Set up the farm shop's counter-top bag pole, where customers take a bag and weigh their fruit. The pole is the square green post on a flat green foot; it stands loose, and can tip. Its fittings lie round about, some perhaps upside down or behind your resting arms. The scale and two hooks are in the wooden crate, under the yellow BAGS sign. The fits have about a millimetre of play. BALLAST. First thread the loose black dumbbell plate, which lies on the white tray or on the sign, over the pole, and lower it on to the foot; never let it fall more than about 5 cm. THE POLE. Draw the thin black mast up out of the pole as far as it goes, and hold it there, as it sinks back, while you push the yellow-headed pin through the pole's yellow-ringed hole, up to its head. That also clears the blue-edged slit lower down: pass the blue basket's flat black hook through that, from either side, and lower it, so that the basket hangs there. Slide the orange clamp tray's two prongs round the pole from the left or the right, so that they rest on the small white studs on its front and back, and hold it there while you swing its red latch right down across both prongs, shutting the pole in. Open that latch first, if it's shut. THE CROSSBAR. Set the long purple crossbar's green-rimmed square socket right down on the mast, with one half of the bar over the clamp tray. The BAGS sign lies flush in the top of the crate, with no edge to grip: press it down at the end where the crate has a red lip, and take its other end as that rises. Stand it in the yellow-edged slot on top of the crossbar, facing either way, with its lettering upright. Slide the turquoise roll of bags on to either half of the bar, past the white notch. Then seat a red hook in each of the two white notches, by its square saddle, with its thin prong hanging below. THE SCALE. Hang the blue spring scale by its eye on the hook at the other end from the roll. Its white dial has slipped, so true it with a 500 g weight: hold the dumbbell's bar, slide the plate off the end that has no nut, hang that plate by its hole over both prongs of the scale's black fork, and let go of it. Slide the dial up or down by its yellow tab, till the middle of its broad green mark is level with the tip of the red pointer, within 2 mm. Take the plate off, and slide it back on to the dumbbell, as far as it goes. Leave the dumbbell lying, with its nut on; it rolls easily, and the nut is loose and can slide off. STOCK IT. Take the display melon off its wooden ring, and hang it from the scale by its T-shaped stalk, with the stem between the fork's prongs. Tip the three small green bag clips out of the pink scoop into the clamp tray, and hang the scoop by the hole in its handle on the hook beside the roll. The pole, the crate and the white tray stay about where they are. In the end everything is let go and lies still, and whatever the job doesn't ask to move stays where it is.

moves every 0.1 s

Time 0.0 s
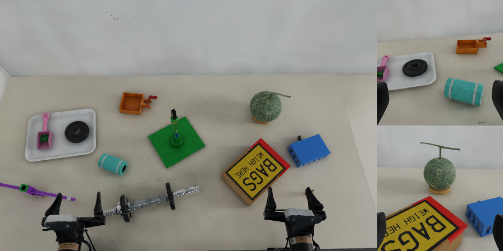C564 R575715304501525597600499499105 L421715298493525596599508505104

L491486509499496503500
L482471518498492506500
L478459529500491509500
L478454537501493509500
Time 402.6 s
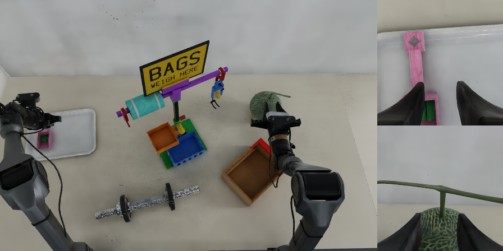C564 R573725382499517599600499501035 L366748370500594533599497510032

R503503499 L483498500501495502500
R502503499 L483498500502495502500
R502502500 L483498500502495502500
L483498500501495502500
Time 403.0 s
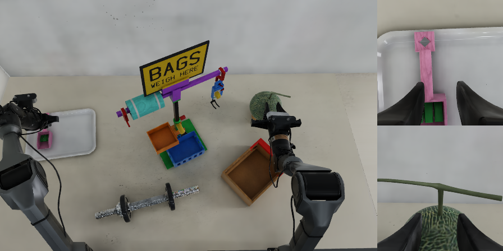C564 R574726381500518598600500500035 L363749370498594533599497513032

L486497500501496502500
L489496500501497502500
L492496499
L492496499
L492496499
L492496499
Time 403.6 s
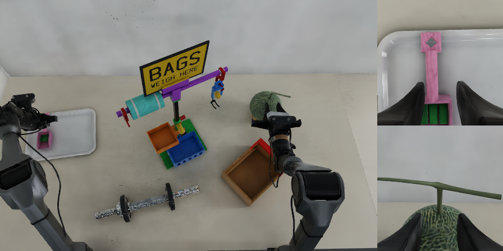C564 R574726381500518598600500500035 L362749370497594533599498515032

L493496499
L495496500
L498496501
L499497501
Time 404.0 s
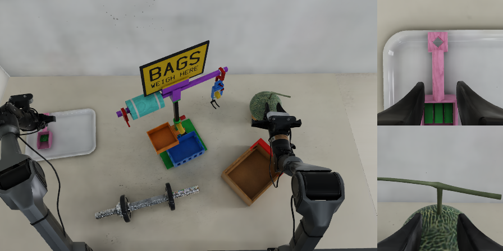C564 R574726381500518598600500500035 L360749370496594533599499516032

L500497501
L500498501
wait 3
R499500508 L500508503
R499501517501499501500 L500517506
R499503523 L500525508
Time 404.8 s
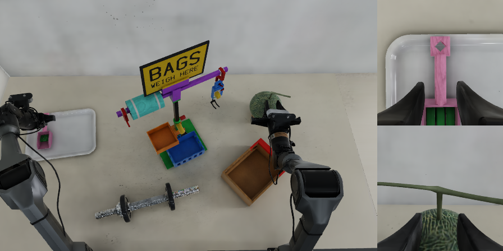C564 R574726385500517599600500500035 L359750371495594535599499517032

R500504524501499501500 L501532508
R499503518 L501527505
R498502512 L502519504
R498501508 L503513504
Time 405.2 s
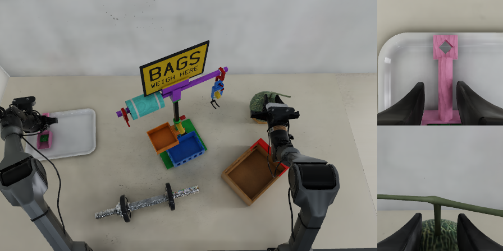C564 R574727391500516599600501500035 L358757372495594534598499517032

R498501507 L504511504
R498501504 L504509503
R498501502 L505508502
R498501500 L505507501
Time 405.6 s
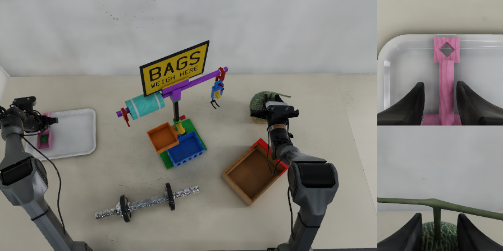C564 R574728392500516599600501500035 L358758373494594534598500517032

R497500500 L505506501
R498500500 L505506501500502499468
R498500500 L505507501500502499468
R498500500 L505506501500501499483
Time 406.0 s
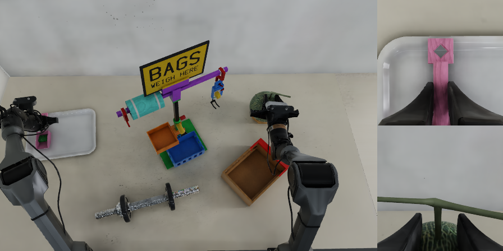C564 R574728392500516599600501500035 L358758373494594535599500517013

L504506500499501499487
L504506499499500499487
L503505499499500499487
L504498497
L504492495
L504488494
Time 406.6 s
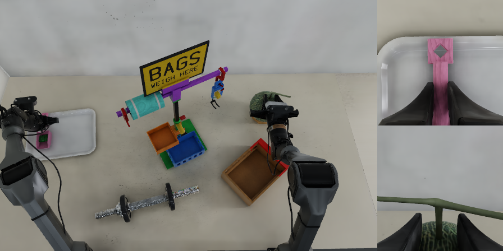C564 R574728392499516599600501500035 L359758373495594535599500516013

L503488494
L502485494
L501482495
L500480495
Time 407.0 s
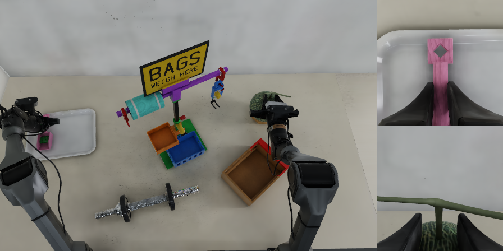C564 R574728392499516599600501500035 L360757372496594533599499516013

L500477497
L499476497
L499476497
L498480497
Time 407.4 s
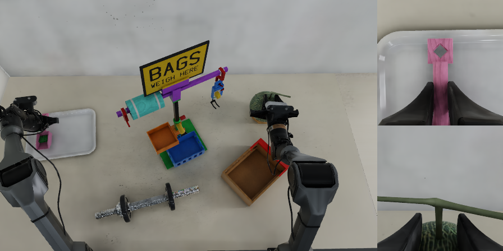C564 R574728392499516599600501500035 L361754371496594533599499515013

L498483497
L498485498
L497485498
L497485498
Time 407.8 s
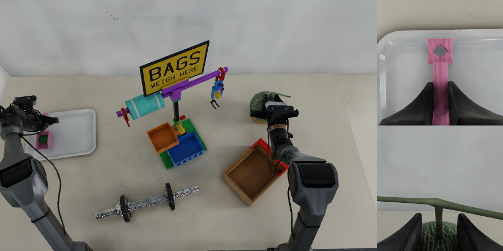C564 R574728392499516599600501500035 L361754371496594533599498515013

L497485498
L497488499
L498492499
L498497500
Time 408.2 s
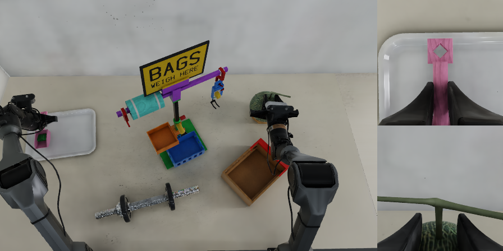C564 R574728392499516599600501500035 L361751371496594534599499516013

L498499500
hold
L498499500
hold
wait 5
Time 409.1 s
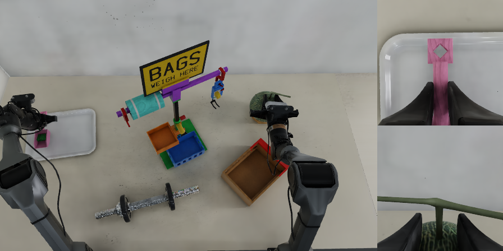C564 R574728392499516599600501501035 L361750371496594534599499516013

R500500500500500500465 L513497496498492499490
R500500500500500500465 L528494493497485499490
R500500500500500500481 L527495493497486499490
R500495500501498500495 L533497493498486499490
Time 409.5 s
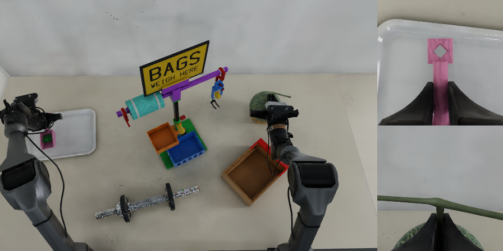C564 R574728392499517599600501501005 L367748369492595530596499529013

R500491499502496499495 L536499490498484499490
R500490499502497499495 L529500489498485499490
R501482499 L531500487498485500490
R502474499 L534500484498484500490
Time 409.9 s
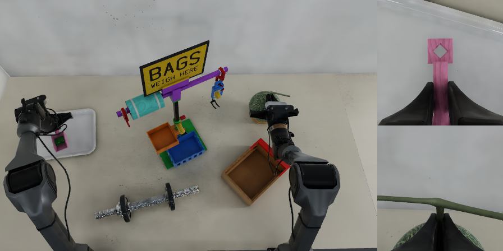C564 R573727392496517598600500504005 L377747365488596525589500546013

R503473499 L529501485498485501490
R504479500 L532502484499484501490
R504485500 L533502481499483501490
R504488501 L530503481500485501490
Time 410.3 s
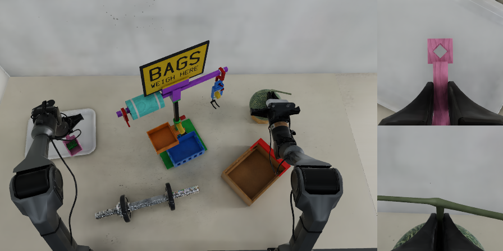C564 R573723392496518598600500505005 L388746359482596519579502562013

R504489501503500500495 L531504479500485501490
R504488501503500500495 L533504477501484501490
R504488501503501500495 L530504478501485501490
R504489501503501500495 L531505477501484501490
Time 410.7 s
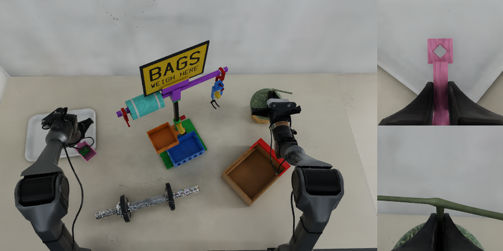C564 R573722392495517598600500505005 L398746352477596516566504575013

R503493501 L531506475502483501490
R502497500 L528507476502485501490
R501498500 L528508474502484501490
L529509472503483501490
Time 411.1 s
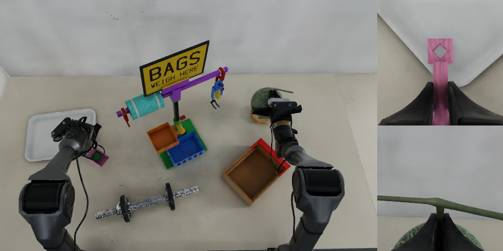C564 R574721392496516599600500504005 L407747344472595513550503586013

L526509474503485501490
L523512475503486501490
L520514477502488500490
L518515479502489500490
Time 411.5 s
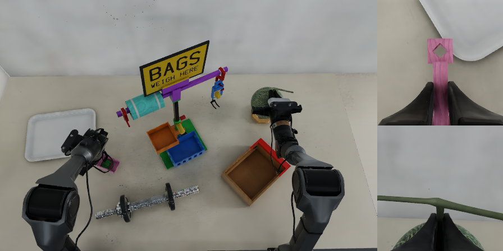C564 R574721392496515599600500504005 L415750337469594511535500594013

L516514481502491500490
L510510487501494501490
L505511492
L503513495
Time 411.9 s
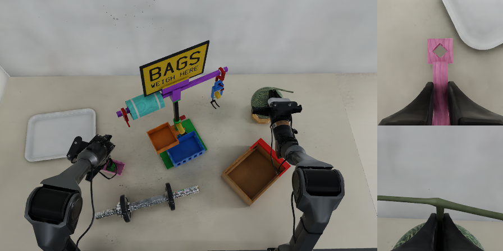C564 R574721392496515599600500504005 L418752335467594512527497596013

L502515495
L502517495
L502518494497501500490
L502517494497501500490
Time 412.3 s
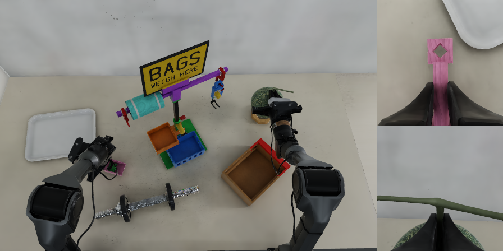C564 R574721392496515599600500504005 L418754335468594513527496596013

L501517493497502501490
L501517493497502501490
L501514493497502501490
L501512494497502501490
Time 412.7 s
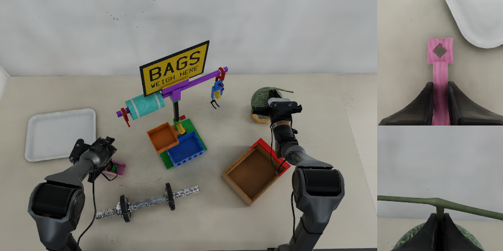C564 R574721392496515599600500504005 L418757335467594513527496596013

L501510494497501501490
L501509493497501500490
L502509493497502500490
L502509494497502500490
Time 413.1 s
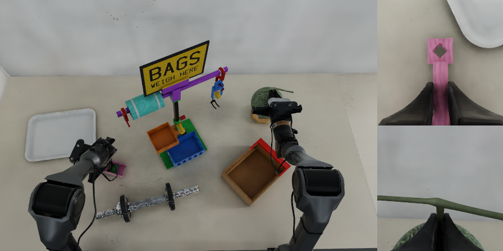C564 R574721392496515599600500504005 L418757334467594513527496596013

L501508494497502501490
L501505496
L500502498
hold
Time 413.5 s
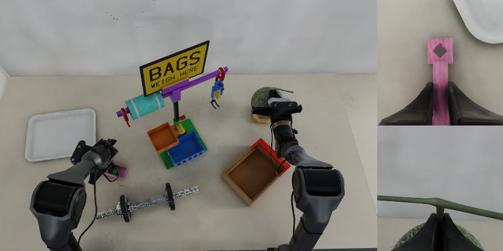C564 R574721392496515599600500504005 L418759334467594511528498596013

hold
R486498495500496499495 L500501499500500500515
R471496490500492497495 L500501499500500500515
R461495486500488496495 L500501499500500500511
R454498482500486496495 L503492500
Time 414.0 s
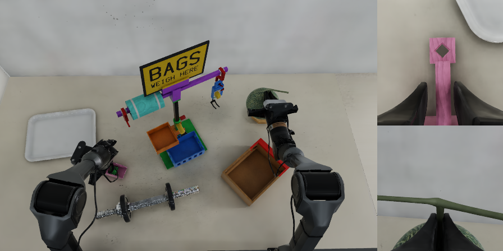C564 R566718389489514598599499511005 L418759333467594511529499596026

R454501479500486497495 L506483499
R458503478500488498495 L507477498
R460505477499488499495 L504477500500499495500
R460506475498488500495 L500480503499500490500
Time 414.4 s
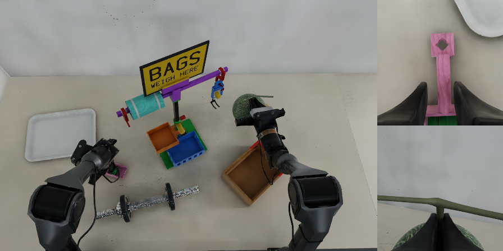C564 R553719382476515596597497524005 L420755332469594510530500595026

R462507475498488501495 L498483504499501487500
R462507474497488501495 L496485504499501486500
R461507473497488500495 L497487504500501485500
R462506474497489500495 L497488504501501485500
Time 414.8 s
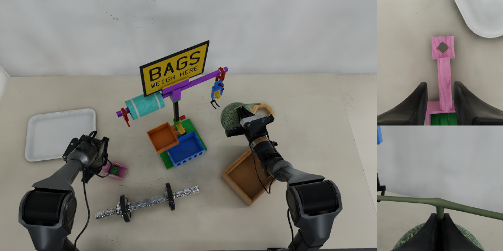C564 R542720373465517592593499536005 L418753332483598508532498595026

R461506477497489500495 L498488504501501484500
R463506482497489500495 L499488505502501484500
R467505485498490499495 L499488505502501485500
R475506488498492499495 L500488504502500489500
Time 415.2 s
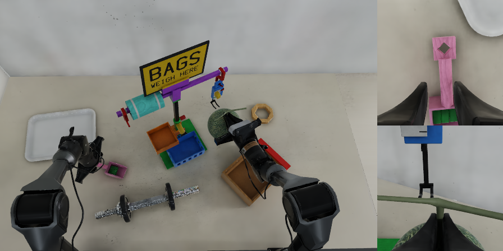C564 R530720368455517588589499546005 L417752332499600507533494594026

R483506498498496499495 L500489503503500486500
R488506505498498499495 L500489503503501483500
R492506507 L500489504503501485500
R494507508 L501490504503501486500
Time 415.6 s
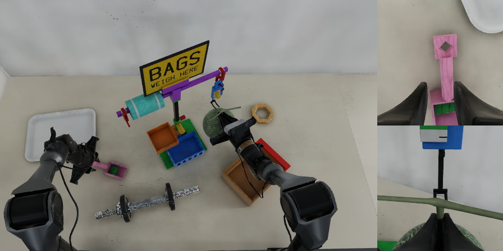C564 R527719368452517586587499549005 L417751331514599508533487594026

R495508508497500499495 L501491504503500487500
R494509509497500499495 L501493503503501487500
R495509508497500499495 L501494504503501489500
R496508505497500499495 L501495504504501485500
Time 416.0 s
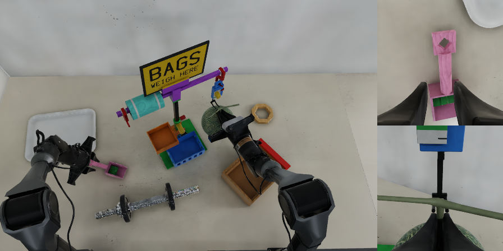C564 R525719371452517586587499548005 L417750331527596510532481593026

R498508503497500499495 L500494504505501481500
R499508502 L499496505507501478500
R499508501 L499497506509501477500
R499508501 L500496506507501484500
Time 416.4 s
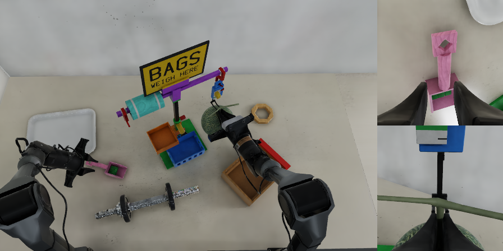C564 R525719371453518586588499548005 L416751331547587515528469591026

R498508501 L501494506505500491500
R499507501 L502494505503500496500
R499504500 L502494504502499497500
L502495504
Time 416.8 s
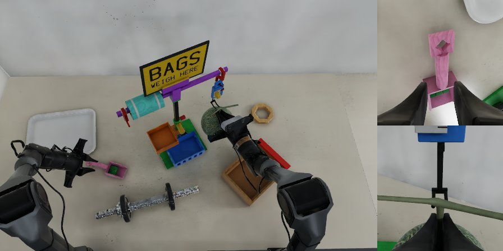C564 R525721371453520586588499548005 L416750331550585517527466590026

L501495504
L500496504
L499497503
L499498502
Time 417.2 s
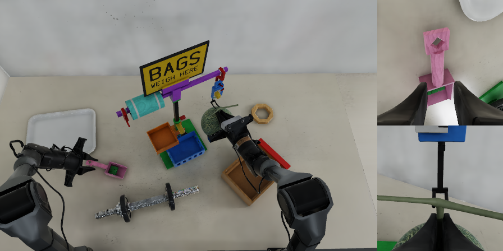C564 R525721371453520586588499548005 L417749332552584518525465590026

hold
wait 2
R499500504
R498499509500498500495
R496501510
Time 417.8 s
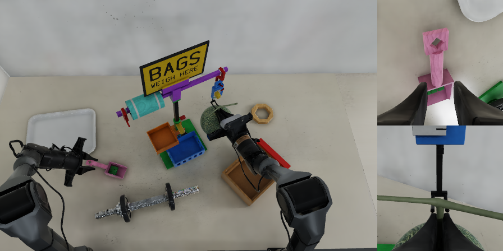C564 R524721373452519586587500549005 L416749332552584518525465590026

R493502509
R495504508
R495505507
R496505506
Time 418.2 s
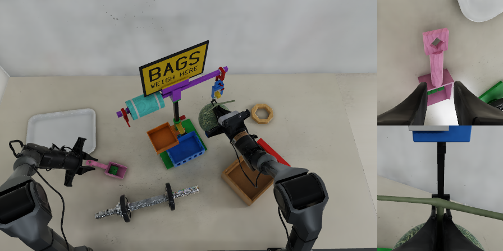C564 R523722376451520585587500550005 L416749332552584518525465590026

R496504505
R497503504
R498502504
R499501504
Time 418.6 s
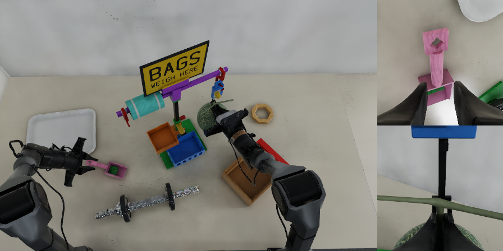C564 R521723377451520585587500550005 L416749332552584518525465590026

R499501503
R499504502
R500506501
R501507500
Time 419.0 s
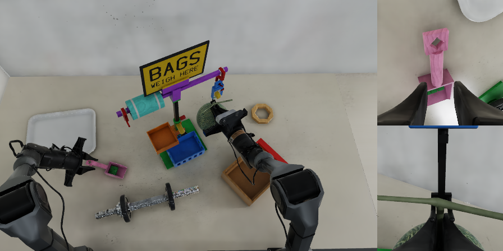C564 R521725378451521585587500550005 L416749332552584518525465590026

R501506500
R500503500
hold
hold
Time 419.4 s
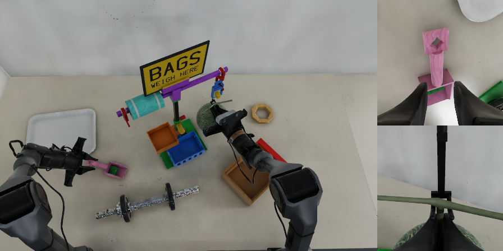C564 R521725378451520585587501550005 L416749332552584518525465590026

hold
hold
hold
hold
hold
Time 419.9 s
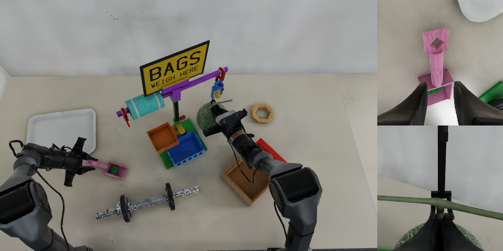C564 R521725378451519585587500550005 L416749332552584518525465590026

hold
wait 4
R501501499500500500529 L504508501
R501501499500500500529 L508517503500500501500
R507498489500500500520 L510524504
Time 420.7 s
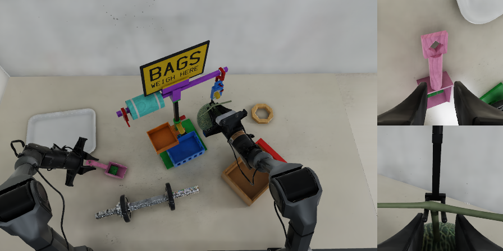C564 R521726377451519585587500550032 L417751333552584519525464590026

R514496479 L511528503
R517493472 L509522501
R519489471 L506516500
R513490480 L503509499
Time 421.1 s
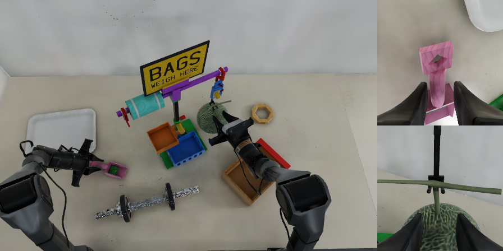C564 R526725369452520585587501549033 L419757334551584519525464590026

R507493490 L503508499
R503494498 L504509499
R502495500 L504508498
R501496500 L503506497
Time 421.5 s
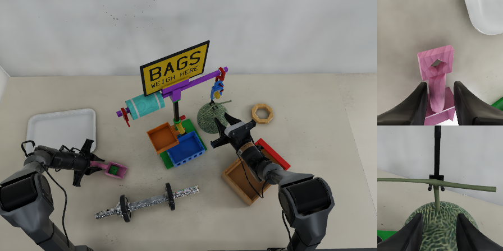C564 R527724367451520585587500550033 L420758334551584519525464590026

R501496500 L502505497
R501497500 L502505497
R501498500 L502504497500500501473
L502504497500500501473
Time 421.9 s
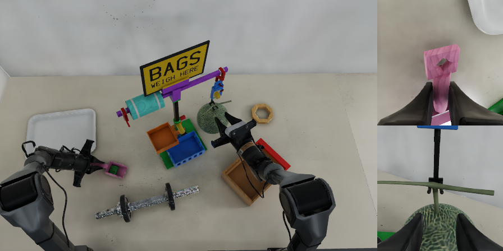C564 R528723367451519585587500550033 L420759334551584519525464590015

L502503498500500501486
L501503499500501501486
L501503498499501501486
L500494498
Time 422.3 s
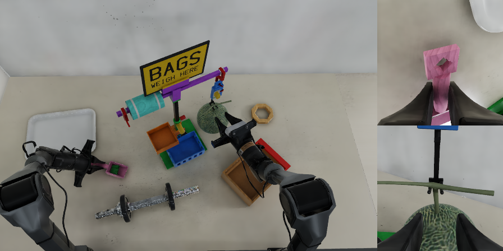C564 R528723367451519585587500550033 L421759334551584519525464590014

L499487498
L497483498
L498484500
L499482501
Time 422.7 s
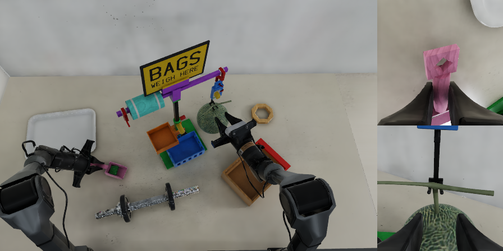C564 R528723367451519585587500550033 L420757333550585518526466590014

L499482502
L499481502
L498481503
L498481503
